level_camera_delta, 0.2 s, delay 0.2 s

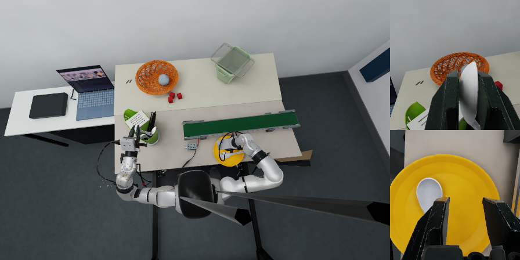R 154 871 182, -35 93 4, -16 -11 98, 29. L -269 658 220, 6 0 100, 99 13 -6, 12. Camera 987, -1 95 30, 100 1 0

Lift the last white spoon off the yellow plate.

R550528485495500481501 L492500493499497504488
